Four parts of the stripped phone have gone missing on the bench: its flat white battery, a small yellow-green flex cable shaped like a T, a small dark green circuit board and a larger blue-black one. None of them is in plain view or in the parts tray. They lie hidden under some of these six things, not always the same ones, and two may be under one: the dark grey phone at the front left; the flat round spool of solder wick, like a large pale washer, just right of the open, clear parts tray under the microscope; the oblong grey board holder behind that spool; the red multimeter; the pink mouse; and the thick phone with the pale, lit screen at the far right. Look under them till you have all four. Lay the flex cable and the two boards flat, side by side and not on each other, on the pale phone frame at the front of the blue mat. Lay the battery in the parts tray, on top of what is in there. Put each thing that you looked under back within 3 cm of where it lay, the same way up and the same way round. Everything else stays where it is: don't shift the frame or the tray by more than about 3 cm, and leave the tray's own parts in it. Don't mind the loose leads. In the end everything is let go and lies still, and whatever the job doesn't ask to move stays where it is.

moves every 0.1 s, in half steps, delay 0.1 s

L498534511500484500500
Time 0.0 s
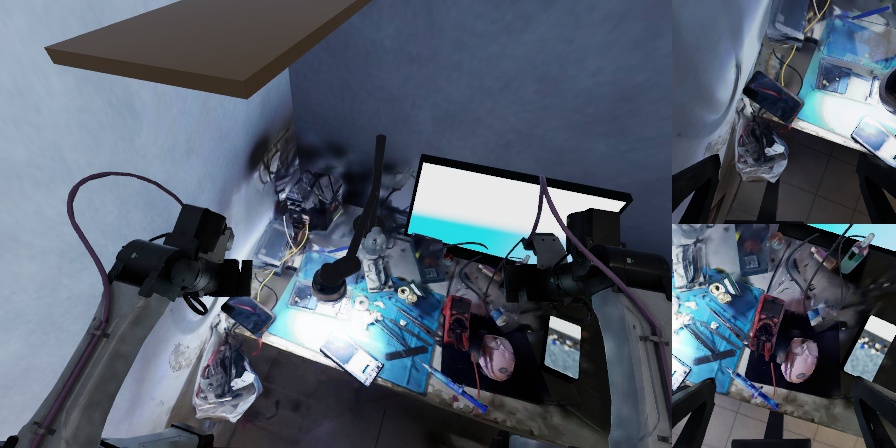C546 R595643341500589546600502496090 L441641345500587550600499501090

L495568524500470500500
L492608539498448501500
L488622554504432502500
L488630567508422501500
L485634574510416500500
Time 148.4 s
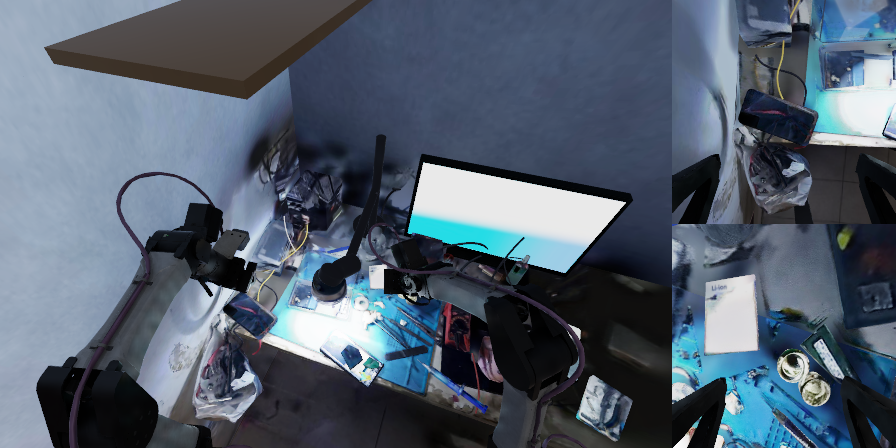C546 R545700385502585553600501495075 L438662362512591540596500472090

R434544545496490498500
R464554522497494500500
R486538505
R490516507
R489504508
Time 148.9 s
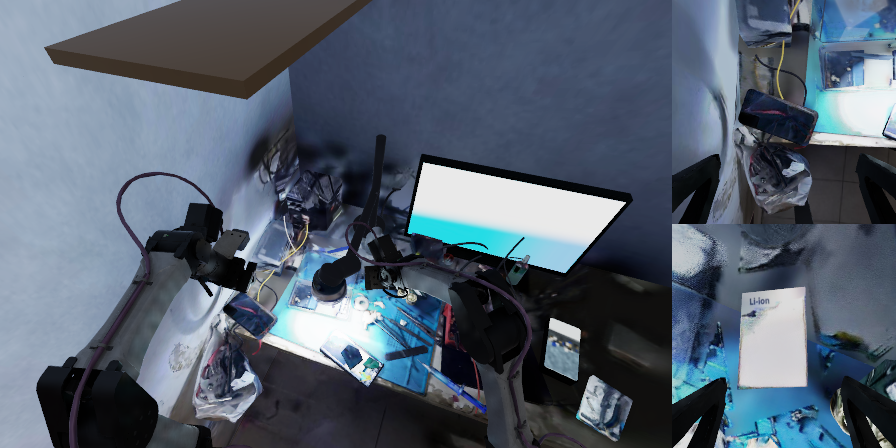C546 R535709392500586551600500500075 L438662362512591540596500472090

R490502507
R492504506
R492504506
R492504503
R494506502
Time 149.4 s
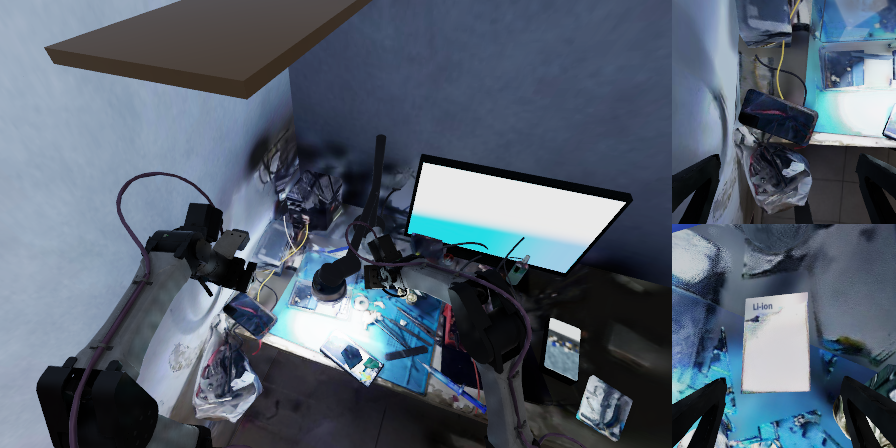C546 R534708393499585552600501501075 L438662362512591540596500472090

R496506498
R496504498
hold
hold
hold
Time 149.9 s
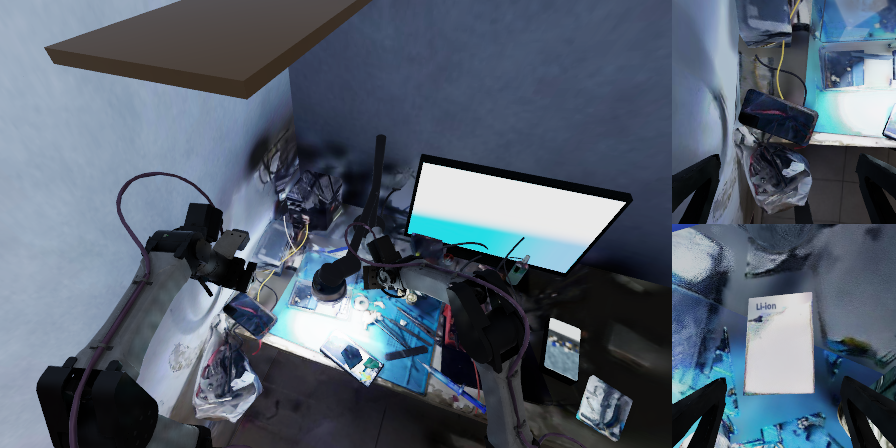C546 R533709393499585552600501501075 L438662362512591540596500472090

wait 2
R498502521500486500500
R496504541500472500500
R493522548500470500500
R497532550503474500500
R501530534504484502500
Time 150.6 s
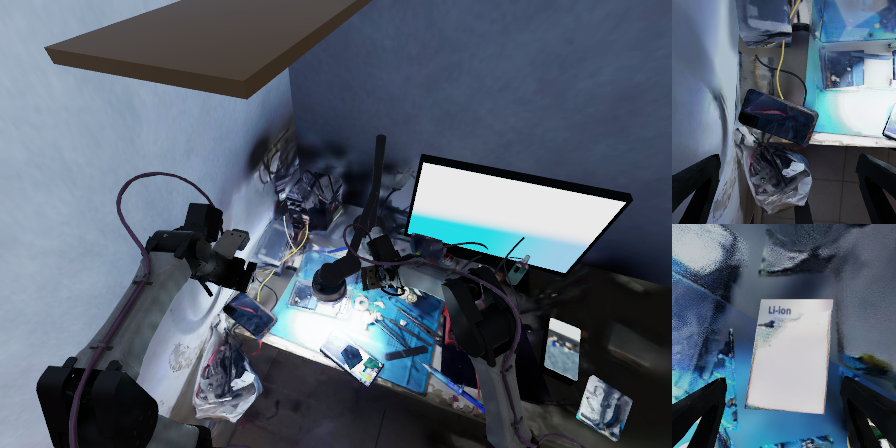C546 R532713396493586550599500513075 L438662362512591540596500472090

R500522523505490504500
R498510521507494502500
R502518513
R506518508
R510518503
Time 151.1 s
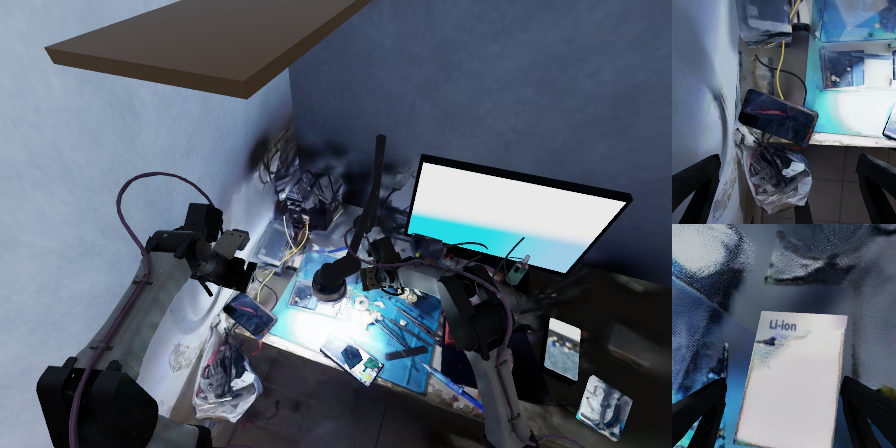C546 R530717399489585552598501519075 L438662362512591540596500472090

R512518499
R513518498
R512518496
R514518495
R514518495
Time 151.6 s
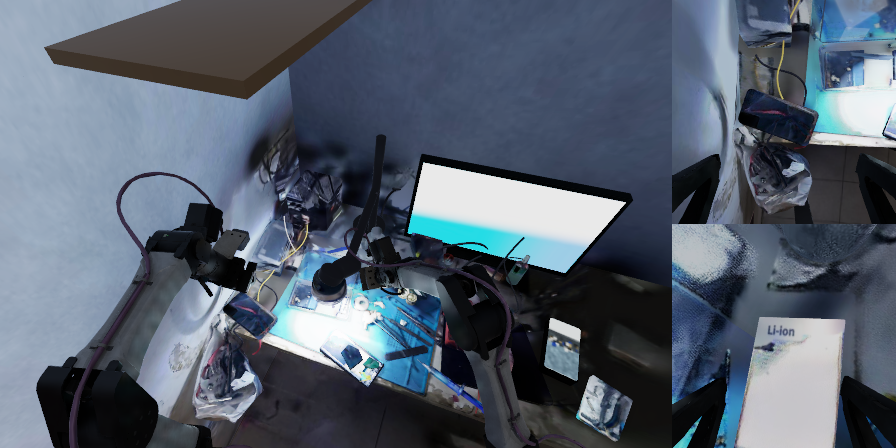C546 R530717400488584553598501520075 L438662362512591540596500472090

R514518495
R512518493496502498500
R512516493495502496500
R511516492495502496500
R511516492495502496500
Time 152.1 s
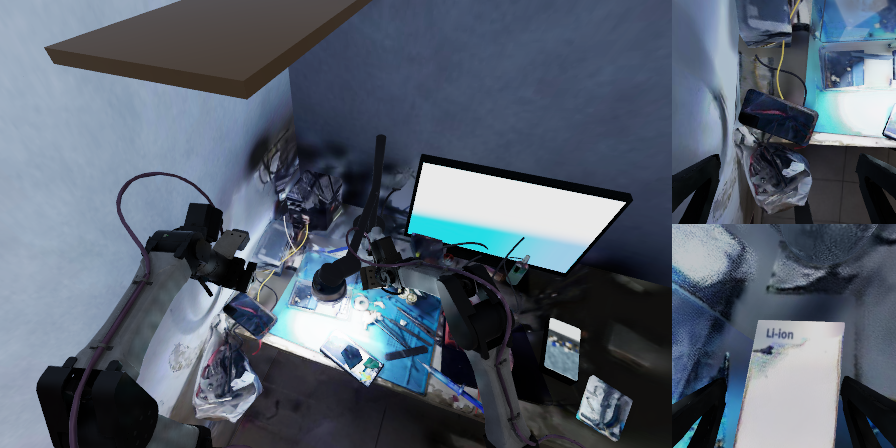C546 R530717400487584553598502520075 L438662362512591540596500472090

R511516492495502496500
R511514492495502496500
R510514490495502496500
R511514492495502496500
R510514493495502496500
R510514493495502496500
R510514493495502496500
R510514493
R510512493
R510512493
R510512493
R510512493
R510512493
R510512493
R508512494
R508512494
R508512494498502497468
R510510493498502497468
R511510492495502496481
R510510490495502496481
